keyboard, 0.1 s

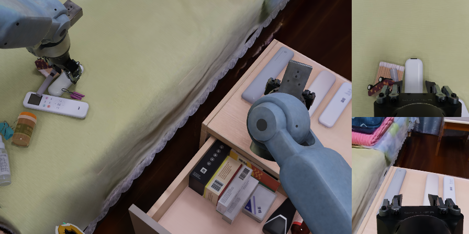R 255 809 543, 31 67 67, 91 -1 -42, 54. L -284 952 672, -7 98 20, 82 17 -55, 49. Camera 958, 0 87 50, 100 0 0

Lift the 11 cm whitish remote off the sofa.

R> a3 r1 q1 L> x1
